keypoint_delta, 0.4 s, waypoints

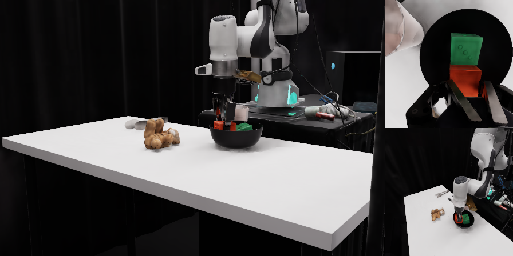R 97 264 1337, 0 100 0, 29 0 -96, 48. Camera 325, 0 19 98, 100 1 0

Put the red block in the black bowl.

R500500500493500522506500477
